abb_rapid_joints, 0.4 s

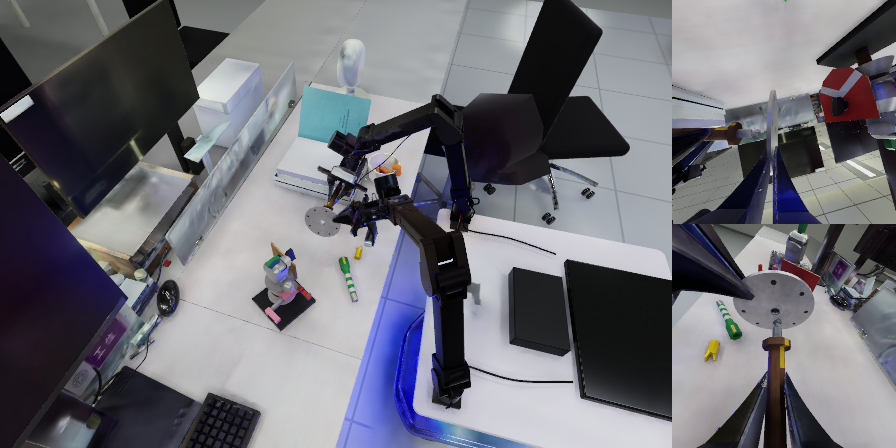R joints 2 108 75 -26 -60 -75, 416 -147 121, 21 86 -46, 96 -9 27, 18. L joints -59 115 89 -22 -54 152, 375 -50 158, 87 8 -49, 3 98 21, 4. Camera 201 627 1023, 16 -60 -79, -97 -26 0
T_ROB_R: MoveAbsJ [2.1,108.1,75.3,-26.3,-60.3,-75.2], vmax, fine, tool0;
T_ROB_R: g_MoveTo 17.7;
T_ROB_L: MoveAbsJ [-59.3,114.9,89.1,-22.0,-54.3,152.4], vmax, fine, tool0;
T_ROB_L: g_MoveTo 4.0;

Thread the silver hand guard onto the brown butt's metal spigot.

T_ROB_R: MoveAbsJ [2.7,111.6,75.9,-24.2,-63.3,-73.9], vmax, fine, tool0;
T_ROB_R: g_MoveTo 0.0;
T_ROB_L: MoveAbsJ [-59.4,115.4,89.3,-22.8,-56.1,152.8], vmax, fine, tool0;
T_ROB_L: g_MoveTo 0.0;
